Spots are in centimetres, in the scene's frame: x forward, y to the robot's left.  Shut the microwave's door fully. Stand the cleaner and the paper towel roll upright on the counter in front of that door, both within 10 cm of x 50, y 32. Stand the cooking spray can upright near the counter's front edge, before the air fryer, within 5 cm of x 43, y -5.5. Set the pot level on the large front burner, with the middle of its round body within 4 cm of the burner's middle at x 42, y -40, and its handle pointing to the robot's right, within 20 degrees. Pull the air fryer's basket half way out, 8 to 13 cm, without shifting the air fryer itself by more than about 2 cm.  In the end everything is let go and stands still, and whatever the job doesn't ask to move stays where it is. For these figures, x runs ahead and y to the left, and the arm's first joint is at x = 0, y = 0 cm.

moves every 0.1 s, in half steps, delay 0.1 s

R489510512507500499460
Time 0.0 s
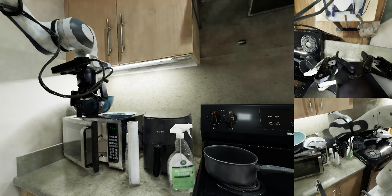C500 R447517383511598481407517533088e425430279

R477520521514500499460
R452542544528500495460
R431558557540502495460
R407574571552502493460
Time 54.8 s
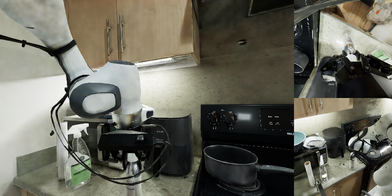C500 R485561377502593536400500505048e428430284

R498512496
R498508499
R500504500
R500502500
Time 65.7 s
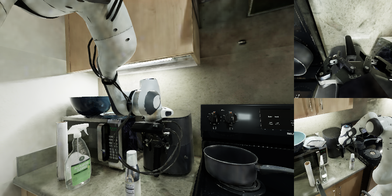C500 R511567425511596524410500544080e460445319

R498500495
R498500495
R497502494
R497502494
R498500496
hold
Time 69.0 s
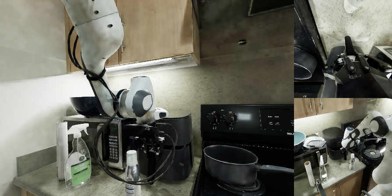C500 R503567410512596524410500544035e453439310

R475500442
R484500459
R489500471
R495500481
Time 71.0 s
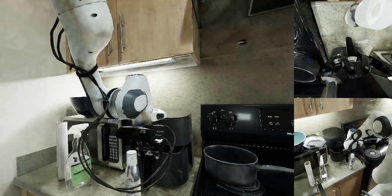C500 R499567401511597523411500545058e448436305

R497500505
R500500504
hold
R501482503
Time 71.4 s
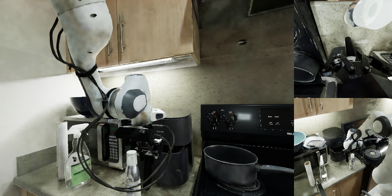C500 R499566401511597523410500544058e448435305

R502466504
R503432502
R501406498
R508400493497504501500
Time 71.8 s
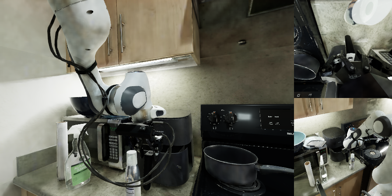C500 R499562402511596525410499545058e445435304

R519404488496508502500
R541432480495516504500
R566458473494524506500
R606484463494540510500
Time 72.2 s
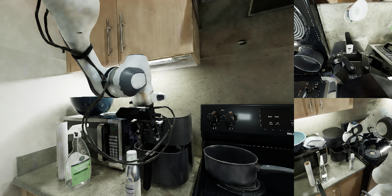C500 R502548402512596524412499548058e440432298

R634502459494552515500
R658514456492564518500
R672522460493570521500
R682526463490574522500
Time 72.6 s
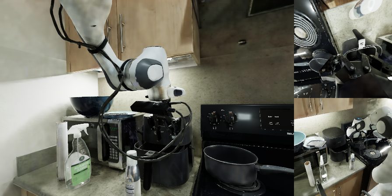C500 R519545395512597521426494567058e444433298

R686528463490576522500
R685528465488574521500
R683528466489574519500
R673526467488568516500
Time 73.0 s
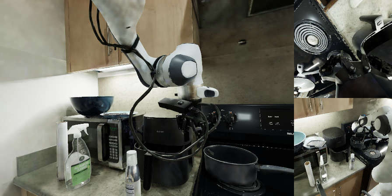C500 R544546388507598516455489589058e457438303

R660526469488564516500
R643526471488556514500
R629526474488550514500
R611524478489544512500
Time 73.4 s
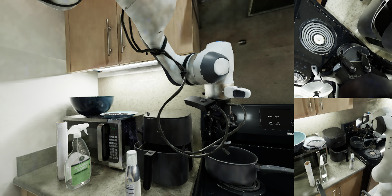C500 R564547383504599513483488598058e469445308

R599524480490538510500
R579522483491530508500
R563522485492526507500
R544520488493520505500
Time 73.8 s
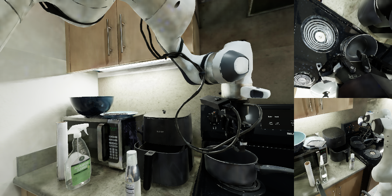C500 R576548381502599511498489599058e477451311

R529520489494514503500
R520518489494512503500
R516518488494510503500
R514516487494510503500
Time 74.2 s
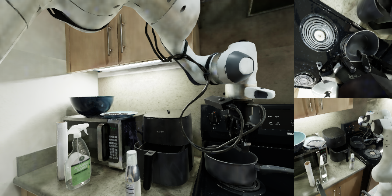C500 R579548382502599511501489599058e479454312

R513518485494510503500
R514516487494508503500
R513512489495504502500
R509506492
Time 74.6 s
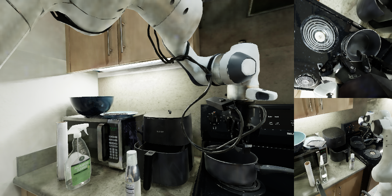C500 R579550381500600509505491599058e481455312

R505502496
hold
R497496501
R496496500
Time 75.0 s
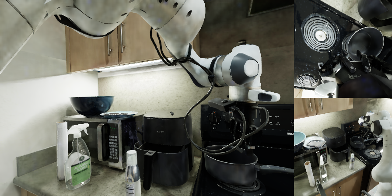C500 R581551380500600508505492600058e482456313

R495498502
R495498502
R495498502
R496498500
R497498498
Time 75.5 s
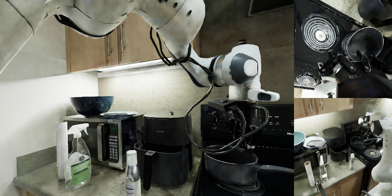C500 R581551380500600508505492600058e482456313

R497498498
R497498498
R497498498
R497498498
R497498498
R497498498
R497500498
R497500498
R497502498
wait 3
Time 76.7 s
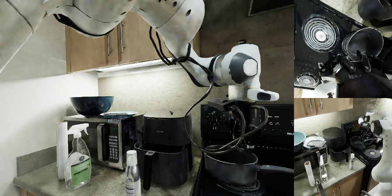C500 R580550380500600507505493600058e482456313

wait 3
R502518501
R502538501
R502566501
R504590505
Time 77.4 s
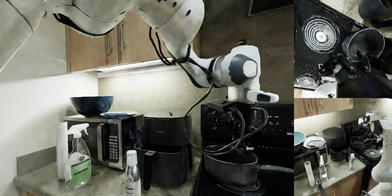C500 R579552379499600507505493600058e482456313

R508598507
R509596508
R513576510
R513558510
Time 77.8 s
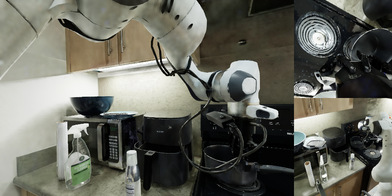C500 R578565379499600507505494600058e483458314

R515534511
R516520509
R516512509
R516510509
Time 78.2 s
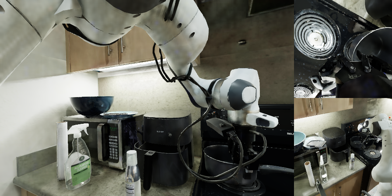C500 R578569379499600507506494600058e485460315

R514510508
R514510508
R512510507
R510508506
